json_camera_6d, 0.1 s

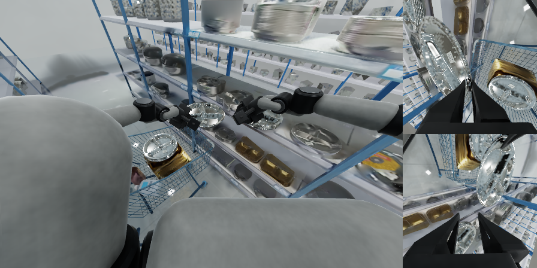R 169 -77 572, -40 25 88, -53 -85 1, 39. L -58 -57 626, 40 25 88, -53 85 0, 12. Base. Camera 481, 0 -70 -71
{"right": {"position": [0.169, -0.077, 0.572], "rotation": [-0.751, 0.465, -0.469, -0.529, -0.849, 0.005], "gripper": 0.039}, "left": {"position": [-0.058, -0.057, 0.626], "rotation": [0.747, 0.466, -0.475, -0.529, 0.849, 0.001], "gripper": 0.012}, "base": [0.000, 0.000, 0.000]}

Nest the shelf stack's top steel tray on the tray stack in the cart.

{"right": {"position": [0.182, -0.081, 0.569], "rotation": [-0.774, 0.446, -0.450, -0.506, -0.862, 0.015], "gripper": 0.040}, "left": {"position": [-0.074, -0.047, 0.630], "rotation": [0.778, 0.435, -0.453, -0.501, 0.865, -0.029], "gripper": 0.000}, "base": [0.000, 0.000, 0.000]}
